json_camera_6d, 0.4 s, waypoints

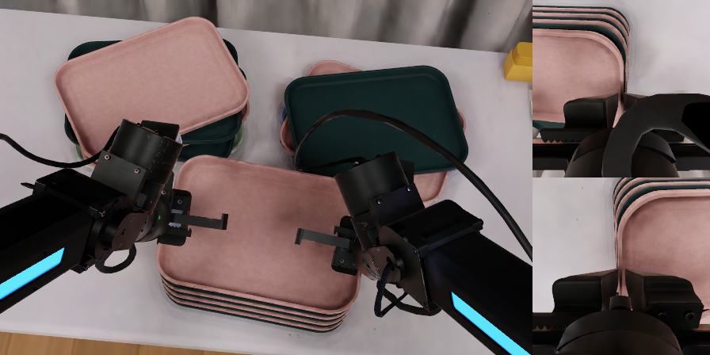R 111 87 837, -6 10 99, -97 -22 -4, 6. L -116 44 854, 15 4 99, -98 -13 15, 6. Camera 898, 3 -44 -90
{"right": {"position": [0.111, 0.087, 0.837], "rotation": [-0.219, 0.969, -0.115, -0.974, -0.225, -0.036], "gripper": 0.006}, "left": {"position": [-0.116, 0.044, 0.854], "rotation": [-0.136, 0.990, -0.025, -0.979, -0.131, 0.153], "gripper": 0.006}}

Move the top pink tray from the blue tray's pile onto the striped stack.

{"right": {"position": [0.112, 0.085, 0.837], "rotation": [-0.217, 0.969, -0.119, -0.974, -0.222, -0.034], "gripper": 0.000}, "left": {"position": [-0.116, 0.042, 0.852], "rotation": [-0.145, 0.989, -0.021, -0.979, -0.140, 0.147], "gripper": 0.000}}
